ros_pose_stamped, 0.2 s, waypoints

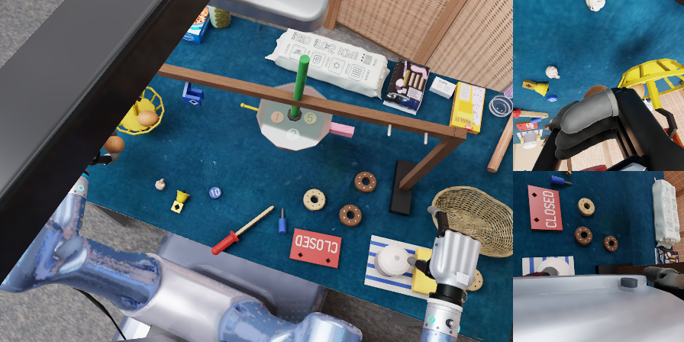R 305 -392 225, 40 50 -77, 88 2 47, 99, tips -22 47 137, -29 165 135, -29 83 76, -47 87 73, -63 88 64. L 280 353 144, 49 -47 -73, 83 51 23, 39, tips 33 78 135, 38 137 133, 36 85 76, 53 87 71, 70 91 66. Camera 21 -129 1083, 32 13 -94, 36 -93 0
right_pose: {position: {x: 0.3054, y: -0.3921, z: 0.2255}, orientation: {x: -0.613, y: -0.712, z: -0.342, w: 0.012}}
right_gripper: {position: 0.0990}
right_thumb: {thumb_x: -0.0221, thumb_y: 0.0473, thumb_z: 0.1369}
right_index: {index_x: -0.0286, index_y: 0.1652, index_z: 0.1347}
right_middle: {middle_x: -0.0293, middle_y: 0.0833, middle_z: 0.0762}
right_ring: {ring_x: -0.0471, ring_y: 0.0866, ring_z: 0.0730}
right_little: {little_x: -0.0635, little_y: 0.0880, little_z: 0.0641}
left_pose: {position: {x: 0.2803, y: 0.3527, z: 0.1439}, orientation: {x: 0.490, y: 0.790, z: -0.076, w: 0.359}}
left_gripper: {position: 0.0393}
left_thumb: {thumb_x: 0.0327, thumb_y: 0.0783, thumb_z: 0.1351}
left_index: {index_x: 0.0379, index_y: 0.1367, index_z: 0.1328}
left_middle: {middle_x: 0.0359, middle_y: 0.0847, middle_z: 0.0765}
left_ring: {ring_x: 0.0529, ring_y: 0.0867, ring_z: 0.0712}
left_little: {little_x: 0.0705, little_y: 0.0911, little_z: 0.0655}

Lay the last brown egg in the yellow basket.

left_pose: {position: {x: 0.2886, y: 0.3835, z: 0.1595}, orientation: {x: 0.462, y: 0.806, z: -0.033, w: 0.370}}
left_gripper: {position: 0.0000}
left_thumb: {thumb_x: 0.0327, thumb_y: 0.0782, thumb_z: 0.1351}
